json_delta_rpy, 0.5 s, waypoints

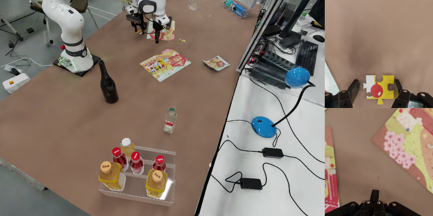R 335 -68 49, -1 1 -100, 34 -94 -1, 0. L 124 25 7, 1 0 -100, -100 -3 -1, 65. Camera 851 -1140 873, -20 53 -82, 90 44 6

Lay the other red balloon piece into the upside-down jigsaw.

{"right": {"position": {"x": -0.9, "y": -0.4, "z": 0.4}, "rotation": {"roll": -0.3, "pitch": -0.2, "yaw": -0.3}}, "left": {"position": {"x": -0.7, "y": 0.8, "z": -0.6}, "rotation": {"roll": 0.3, "pitch": -0.1, "yaw": -0.3}, "grip": 0.58}}
